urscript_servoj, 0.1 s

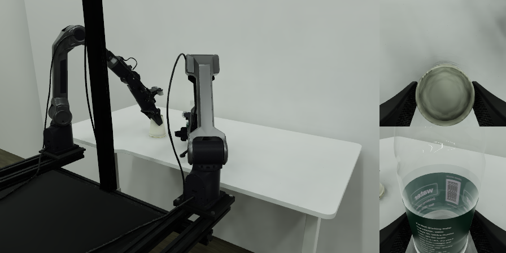R joints 37 131 -45 0 -63 0, 380 -9 42, 75 59 -30, 62 -79 0, 61. L joints -22 98 -49 -1 14 4, 357 165 70, 44 -20 -87, -42 -91 0, 59. Camera -630 -690 476, 78 54 -32, 57 -82 0
servoj([0.6504, 2.2840, -0.7769, -0.0063, -1.1009, -0.0020]) # right
rq_move(100) # right
servoj([-0.3859, 1.7154, -0.8487, -0.0179, 0.2463, 0.0738]) # left
rq_move(105) # left

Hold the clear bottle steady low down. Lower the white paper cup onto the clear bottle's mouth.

servoj([0.6498, 2.2847, -0.7781, -0.0074, -1.1009, -0.0018]) # right
rq_move(112) # right
servoj([-0.3859, 1.7154, -0.8487, -0.0253, 0.2463, 0.0801]) # left
rq_move(112) # left
